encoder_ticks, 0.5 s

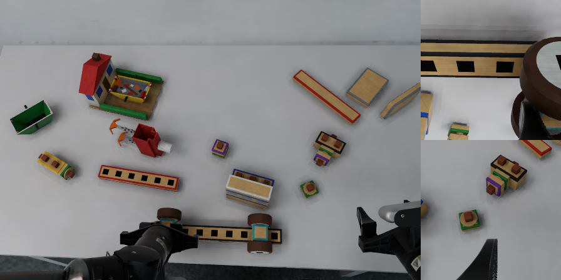R joints 4 22 -20 4 42 -6, 168 -276 169, 76 11 -64, 15 -99 1, 77. L joints -74 76 -29 41 45 79, 154 131 76, 47 -2 -88, 4 100 0, 31. Camera 1 -6 849, 41 6 -91, 1 -100 -6
2096,2293,1824,2099,2529,1981,77,1210,2912,1717,2514,2565,2943,31

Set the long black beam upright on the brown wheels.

2096,2293,1824,2099,2529,1981,77,1217,2915,1714,2507,2563,2954,0
